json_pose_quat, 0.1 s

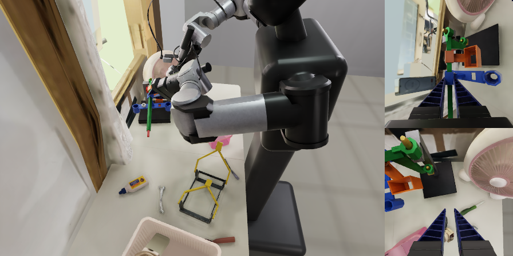R 407 -318 174, 41 0 -91, 0 -100 0, 23. L 487 -138 222, 73 -35 -58, -66 -17 -73, 22. Camera 215 637 828, 8 -70 -71, -99 -12 1
{"right": {"position": [0.407, -0.318, 0.174], "rotation": [0.000, -0.978, -0.002, -0.208], "gripper": 0.023}, "left": {"position": [0.487, -0.138, 0.222], "rotation": [0.149, -0.633, 0.626, -0.431], "gripper": 0.022}}

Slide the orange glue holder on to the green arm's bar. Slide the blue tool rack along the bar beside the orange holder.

{"right": {"rotation": [0.000, -0.978, -0.001, -0.207], "gripper": 0.024}, "left": {"rotation": [0.150, -0.635, 0.624, -0.431], "gripper": 0.036}}
